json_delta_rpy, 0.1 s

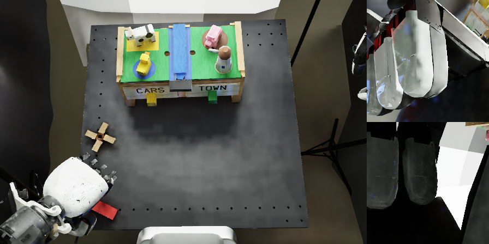R 459 -307 156, -10 68 -73, -99 -9 6, 30, tips 39 100 68, 41 45 74, 22 74 4, 36 74 -10, 49 73 -28. L 258 197 41, -14 -31 -94, 91 -42 0, 36, tips 24 -101 84, 23 -39 86, 23 -73 23, 39 -70 12, 57 -68 2. Camera 129 -10 839, 35 4 -94, 0 -100 -5

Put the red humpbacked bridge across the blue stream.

{"right": {"grip": 0.39}, "left": {"position": {"x": -0.6, "y": -0.3, "z": -2.8}, "rotation": {"roll": -0.1, "pitch": 0.0, "yaw": -0.6}}}
